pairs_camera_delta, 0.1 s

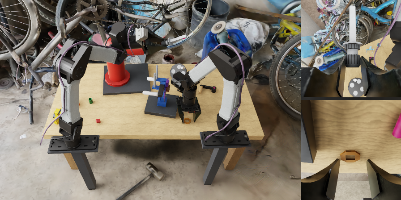R 187 97 1226, 3 67 74, 100 -7 3, 53. L 60 -249 1090, 99 -5 -15, 2 98 -20, 28. Camera 1402, 0 -66 -75

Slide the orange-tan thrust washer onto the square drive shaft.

R: position x=-5 y=-4 z=+6 rotation rx=+2.0 ry=-1.1 rz=+1.0 grip=-1 | L: grip=-28
